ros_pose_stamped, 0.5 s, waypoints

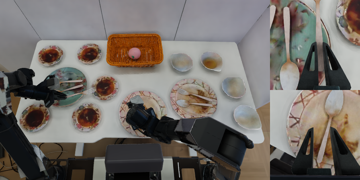R 248 -16 92, 55 28 -78, 47 -88 1, 27. L 341 331 69, 17 -63 -75, -95 -31 4, 11. Camera 2 -2 856, 43 -1 -90, -1 -100 0
right_pose: {position: {x: 0.2483, y: -0.0158, z: 0.0920}, orientation: {x: -0.916, y: -0.230, z: -0.321, w: 0.073}}
right_gripper: {position: 0.0268}
left_pose: {position: {x: 0.3410, y: 0.3306, z: 0.0691}, orientation: {x: 0.761, y: -0.546, z: 0.273, w: 0.221}}
left_gripper: {position: 0.0113}

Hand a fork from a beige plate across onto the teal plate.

right_pose: {position: {x: 0.2271, y: -0.0330, z: 0.0623}, orientation: {x: -0.918, y: -0.106, z: -0.379, w: 0.041}}
right_gripper: {position: 0.0280}
left_pose: {position: {x: 0.3543, y: 0.3954, z: 0.0561}, orientation: {x: 0.777, y: -0.505, z: 0.316, w: 0.204}}
left_gripper: {position: 0.0000}
